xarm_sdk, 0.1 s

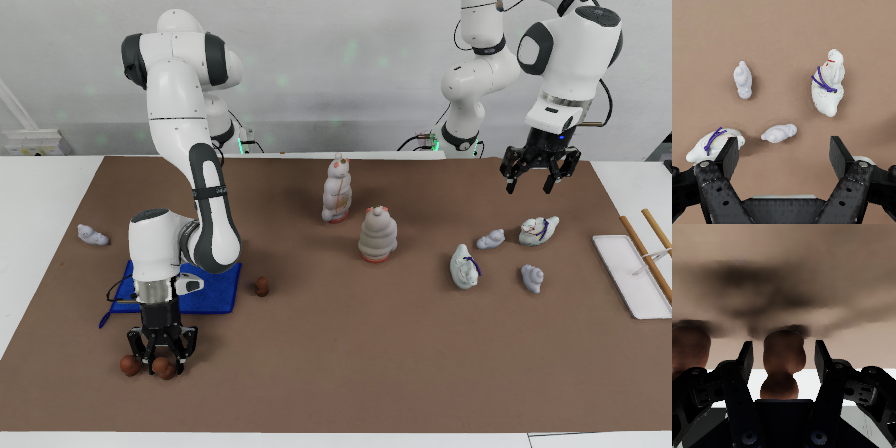R 794 -391 19, 66 0 -75, 1 100 1, 57. L 492 395 261, 25 0 -97, -1 -100 0, 79. Camera 1036 -40 875, -59 2 -80, 1 100 2
right.set_servo_cartesian([794.0, -391.0, 18.6, 179.3, 41.6, 179.1])
right.set_gripper_position(547)
left.set_servo_cartesian([491.9, 395.2, 261.2, -180.0, -14.5, -0.4])
left.set_gripper_position(765)

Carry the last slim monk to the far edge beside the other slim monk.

right.set_servo_cartesian([779.4, -391.0, 39.2, 179.5, 41.5, 179.5])
right.set_gripper_position(549)
left.set_servo_cartesian([492.1, 395.2, 261.1, -180.0, -14.5, -0.4])
left.set_gripper_position(761)
